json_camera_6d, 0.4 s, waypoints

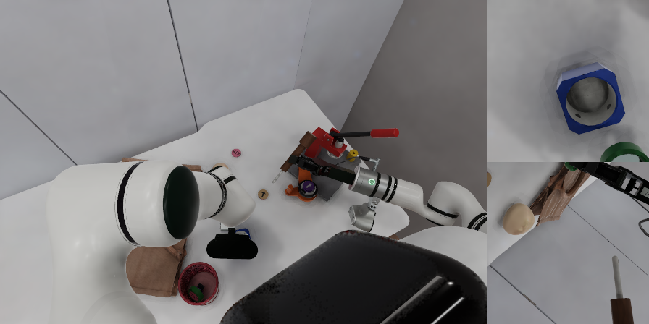R 122 -6 652, -93 -31 20, -27 17 -95, 17. L -31 140 740, 0 28 96, -100 -3 1, 41. Camera 776, 0 -51 -86
{"right": {"position": [0.122, -0.006, 0.652], "rotation": [-0.263, 0.934, 0.242, -0.267, 0.171, -0.949], "gripper": 0.017}, "left": {"position": [-0.031, 0.140, 0.740], "rotation": [-0.028, 0.959, -0.281, -1.000, -0.026, 0.008], "gripper": 0.041}}

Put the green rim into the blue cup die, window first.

{"right": {"position": [0.122, -0.006, 0.652], "rotation": [-0.263, 0.934, 0.242, -0.266, 0.171, -0.949], "gripper": 0.001}, "left": {"position": [0.003, 0.141, 0.693], "rotation": [-0.450, 0.867, -0.214, -0.886, -0.402, 0.231], "gripper": 0.034}}
